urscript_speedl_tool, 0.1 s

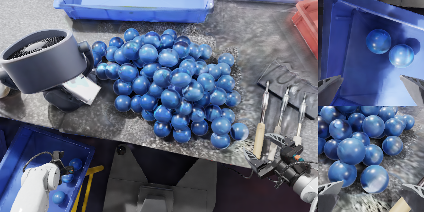R 311 654 69, -37 65 66, 86 -4 52, 79. L -454 983 9, -20 96 18, -2 18 -98, 78. Camera 765, 0 96 29, 100 0 0

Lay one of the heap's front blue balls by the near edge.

speedl(in_tool([0.096, -0.099, 0.141, 0.23, -0.19, -0.46]), a=5) # right
rq_move(0) # right
speedl(in_tool([0.000, 0.000, 0.000, 0.00, 0.00, 0.00]), a=5) # left
rq_move(1) # left
